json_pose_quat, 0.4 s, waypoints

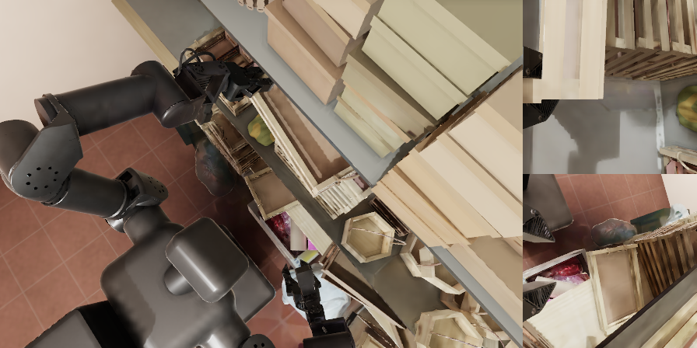R 242 -162 420, 24 54 -81, 91 -41 0, 46. L 487 277 787, 84 -13 -53, 13 99 -3, 17. Camera 156 -89 1531, 18 22 -96, 78 -63 0
{"right": {"position": [0.242, -0.162, 0.420], "rotation": [0.167, -0.798, -0.517, -0.260], "gripper": 0.046}, "left": {"position": [0.487, 0.277, 0.787], "rotation": [0.481, 0.051, 0.874, -0.045], "gripper": 0.017}}

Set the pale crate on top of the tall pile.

{"right": {"rotation": [0.169, -0.796, -0.519, -0.261]}, "left": {"position": [0.517, 0.237, 0.790], "rotation": [0.486, 0.021, 0.873, -0.029], "gripper": 0.000}}
